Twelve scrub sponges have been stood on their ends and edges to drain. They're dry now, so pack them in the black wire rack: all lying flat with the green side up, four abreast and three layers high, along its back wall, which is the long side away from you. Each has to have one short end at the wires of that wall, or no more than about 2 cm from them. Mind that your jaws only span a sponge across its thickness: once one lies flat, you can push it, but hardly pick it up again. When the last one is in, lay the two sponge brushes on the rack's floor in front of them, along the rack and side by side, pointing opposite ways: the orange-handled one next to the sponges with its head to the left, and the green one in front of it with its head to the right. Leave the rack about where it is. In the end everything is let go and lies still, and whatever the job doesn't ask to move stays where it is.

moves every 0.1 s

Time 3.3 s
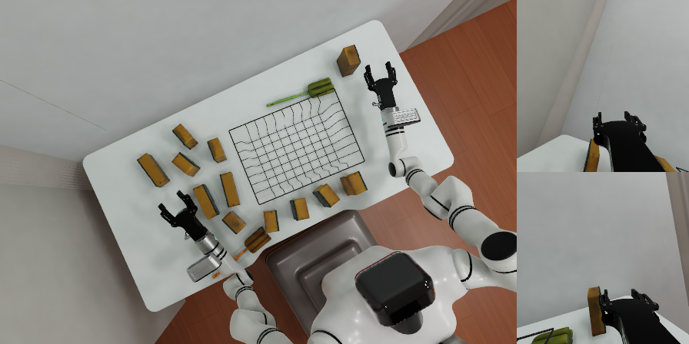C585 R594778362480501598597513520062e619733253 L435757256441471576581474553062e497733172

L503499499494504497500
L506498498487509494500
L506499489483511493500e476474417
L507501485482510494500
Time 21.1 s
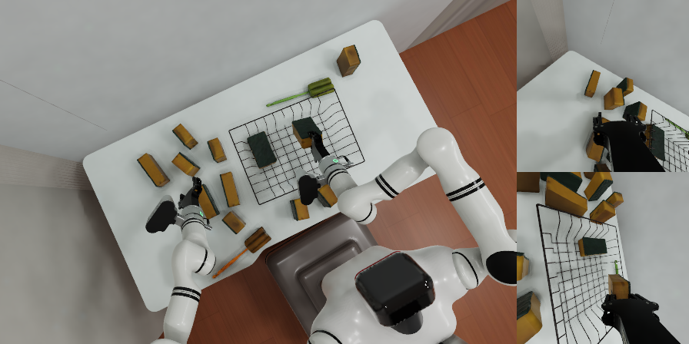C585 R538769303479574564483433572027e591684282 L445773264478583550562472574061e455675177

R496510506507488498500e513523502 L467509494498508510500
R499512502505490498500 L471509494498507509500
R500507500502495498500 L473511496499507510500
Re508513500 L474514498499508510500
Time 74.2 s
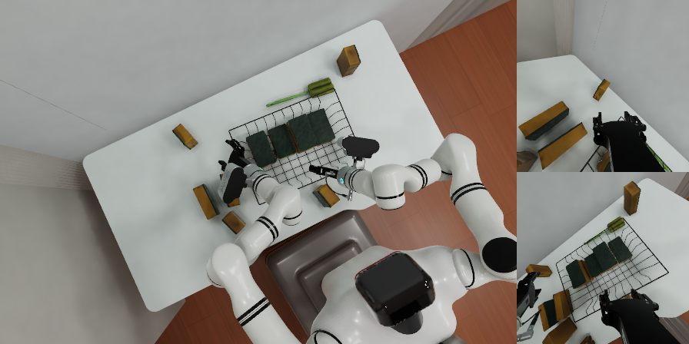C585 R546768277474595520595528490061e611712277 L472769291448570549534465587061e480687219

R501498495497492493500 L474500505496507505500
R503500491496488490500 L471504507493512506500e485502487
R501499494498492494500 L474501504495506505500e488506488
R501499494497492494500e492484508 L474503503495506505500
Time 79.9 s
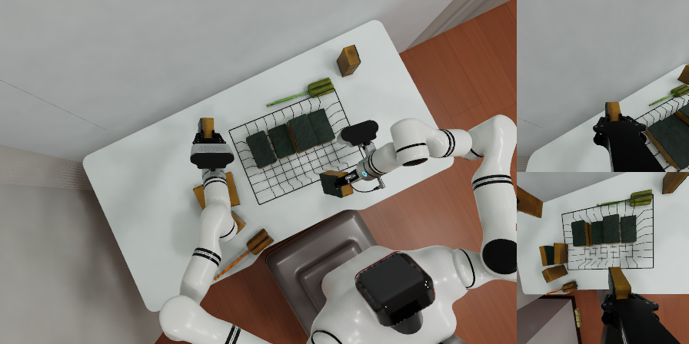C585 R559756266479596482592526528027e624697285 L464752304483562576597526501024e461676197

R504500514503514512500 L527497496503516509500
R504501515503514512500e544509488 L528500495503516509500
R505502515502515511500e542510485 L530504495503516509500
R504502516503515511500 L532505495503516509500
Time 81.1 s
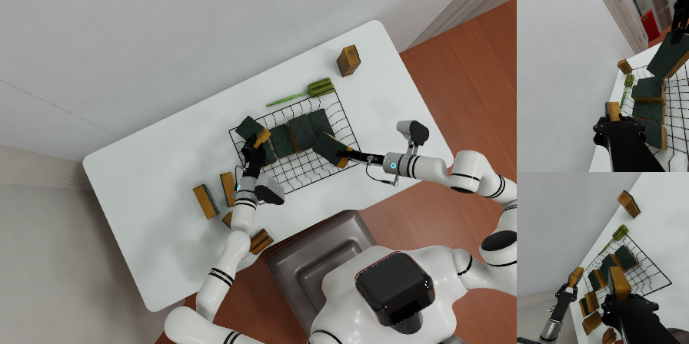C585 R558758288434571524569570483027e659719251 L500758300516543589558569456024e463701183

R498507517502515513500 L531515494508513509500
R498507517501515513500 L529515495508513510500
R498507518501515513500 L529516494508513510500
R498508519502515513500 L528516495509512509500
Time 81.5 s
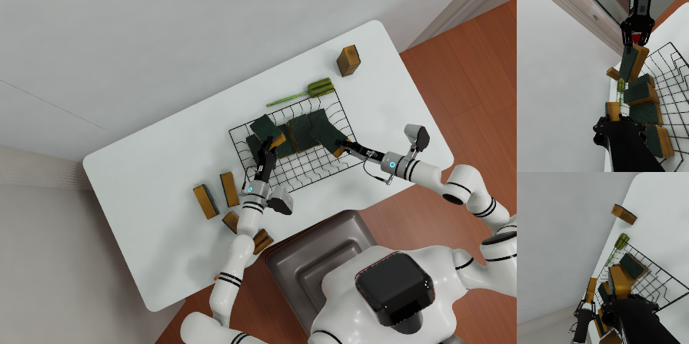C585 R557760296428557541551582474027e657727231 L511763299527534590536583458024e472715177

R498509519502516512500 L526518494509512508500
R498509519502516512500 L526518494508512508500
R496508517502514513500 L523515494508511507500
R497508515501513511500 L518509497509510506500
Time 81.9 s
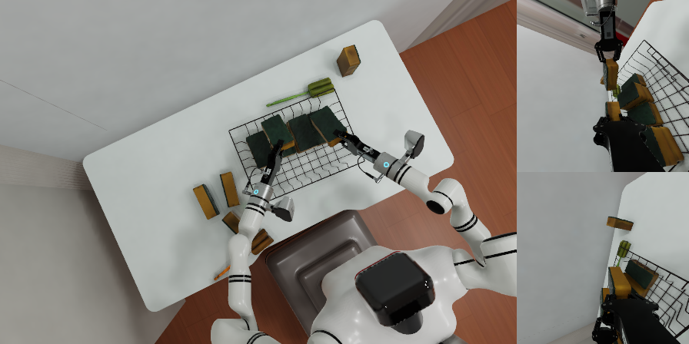C585 R556764303430543557530590469027e650732216 L517768297537527589515593466024e487729172

R499506511501509508500 L513507498506507503500
R498505507501506506500e493502493 L510502499502503500500
R499507506501505504500 L504499500
R498506505501504503500
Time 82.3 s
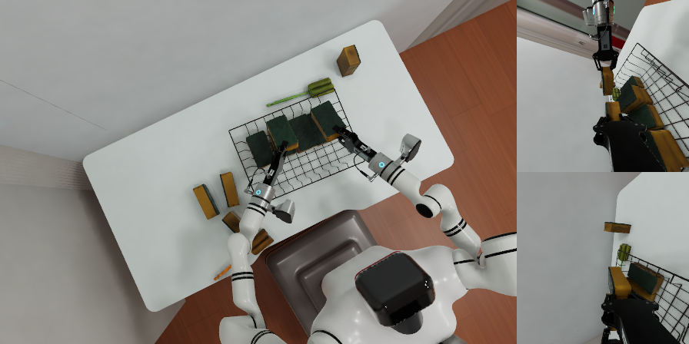C585 R556766307433537564520593468027e645733212 L520769297541524588512594469024e492731173

R498505505500504504500
R498505504500504504500
R499506504501503503500
R499505503501503503500
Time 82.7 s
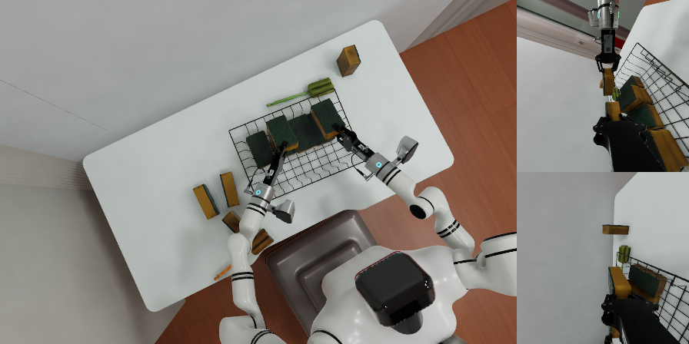C585 R556769309435533568514594468027e643734210 L520770296540524588512594469024e491731173

R498503502
R498500500 Le495498501
Le495498501
L497499501
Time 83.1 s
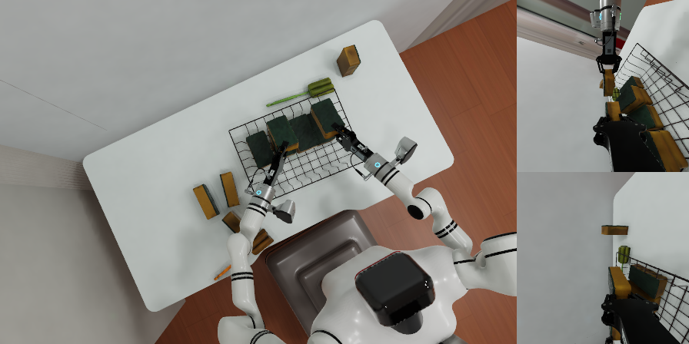C585 R556769309435532569513594468027e642734210 L520770296540524588512594468024e491730173

hold
hold
hold
hold
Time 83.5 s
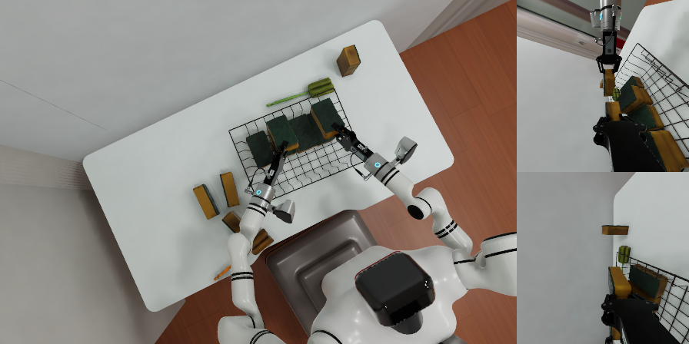C585 R556769309435532569513594468027e642734210 L520769296541524588513594469024e491730173

hold
hold
R498513502
R497526504500499500500
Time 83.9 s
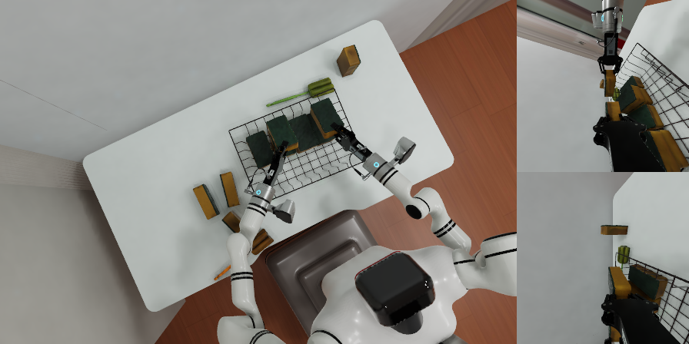C585 R555773310435532569512594468027e642734211 L520770296540524588512594469024e490730173

R497529503
R498523504
R498518502
R499515501
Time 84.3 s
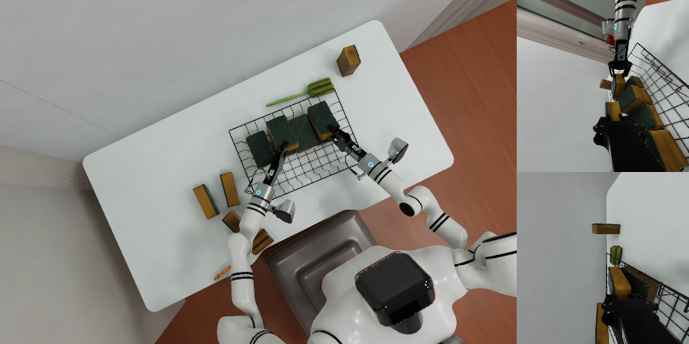C585 R554782311434532568513594468027e642735217 L520770296540524588512594469024e490730173

R500508501500500500517
R500503501500500500517
R500500501500500500512
hold
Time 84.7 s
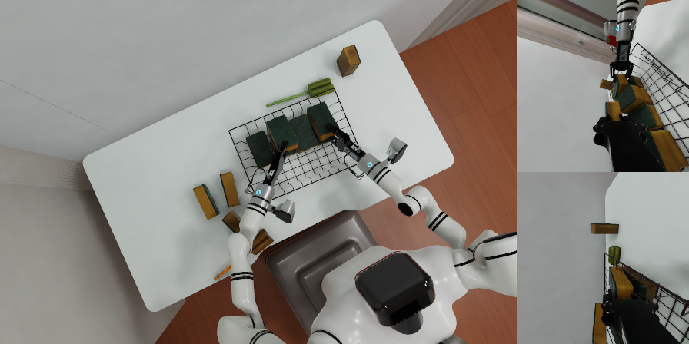C585 R554783311434532568513594468043e642735218 L520770296540524588512594469024e490730173

hold
hold
hold
R503503494500500500519
R506507488500500500519
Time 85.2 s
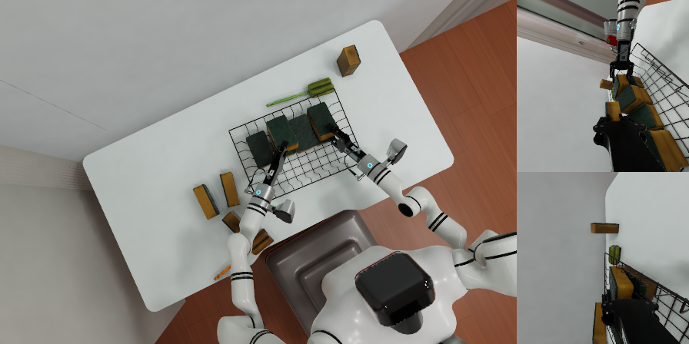C585 R554784309434531568512594469054e643735217 L520770296540524588512594469024e490730173

R509506483499500499512
R510502482
R507480487
R505464493
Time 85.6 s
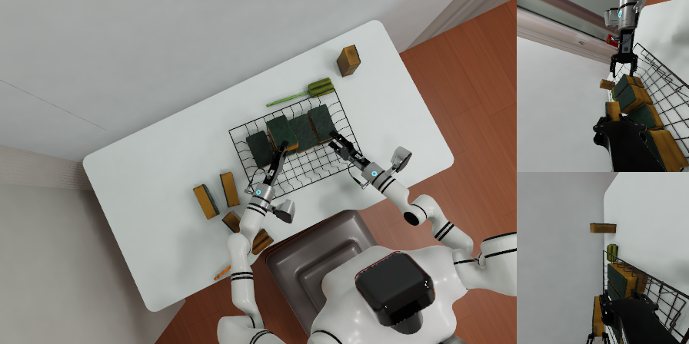C585 R557779304434532568513594468061e645733211 L520770296540524588512594469024e490730173

R505461500502499496500
R506471500501497492500
R507483508502494487500
R508494516504492483500
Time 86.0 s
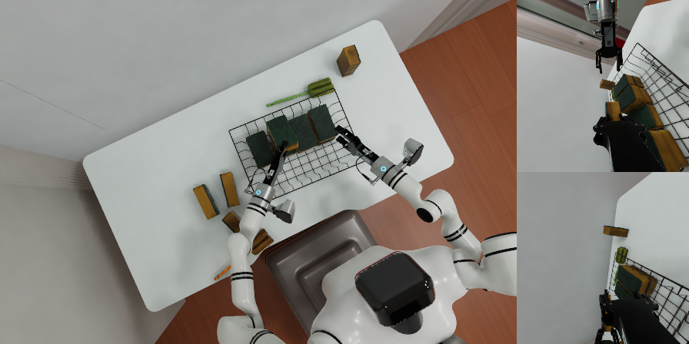C585 R560769306435540565528592472061e646732210 L520770296540524588512594469024e490730173

R507497522504491482500
R506496525504491483500
R506496528505491482500
R507498529505490482500
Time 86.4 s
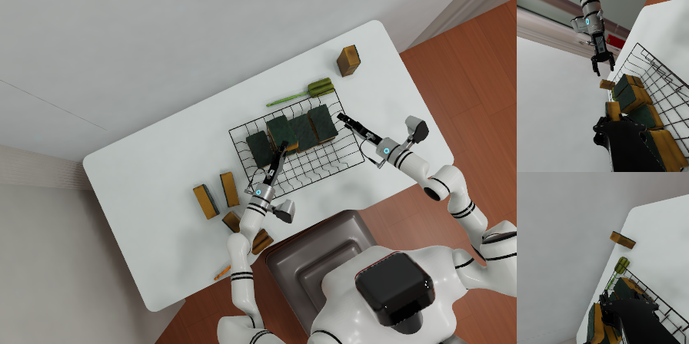C585 R564768316440553560554582481061e649732228 L520770296540524588512594469024e490730173

R507498532505490482500
R510499534504491482500
R509498535505491482500
R510498536505491482500
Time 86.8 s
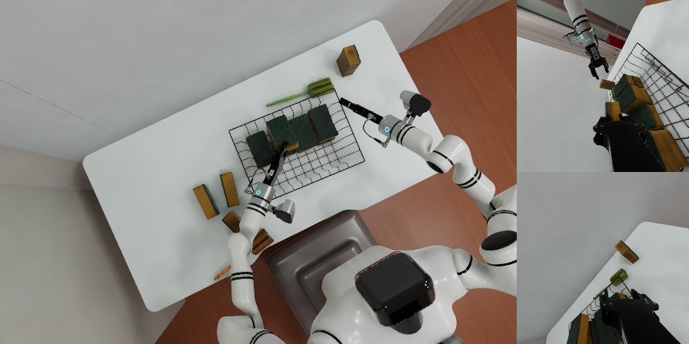C585 R568769330448565555575566493061e652725250 L520770296540524588512594469024e490730173

R510498536505491482500
R510498537505492482500
R509499536504492482500
R509499535504491482500
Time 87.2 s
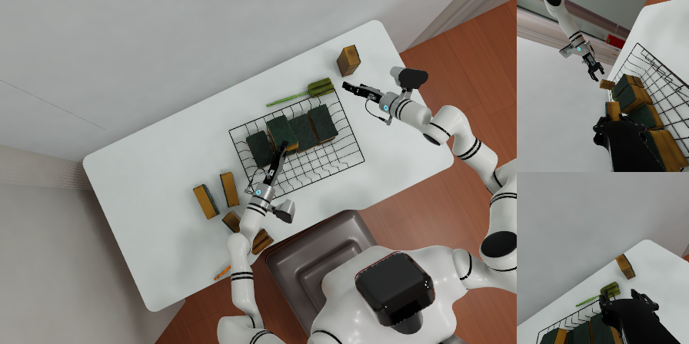C585 R572770344459574553589544507061e648715267 L520770296540524588512594469024e490730173

R508499534505492483500
R507500530504493485500
R504499519502495490500
R503499516502496491500
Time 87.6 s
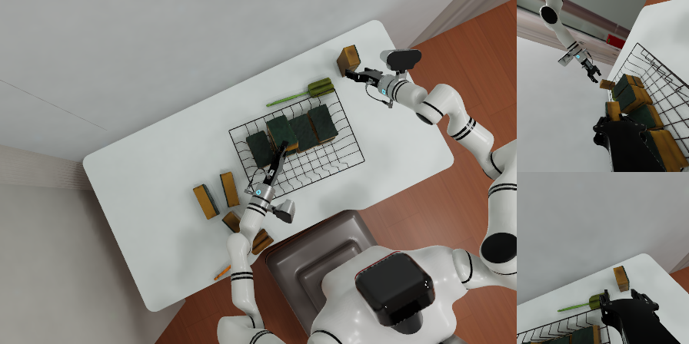C585 R575770354469579553595526517061e643707276 L520770296540524588512594469024e490730173

R504502515502495490500
R502501514502496491500
R502500511502497493500
R501500507501498496500
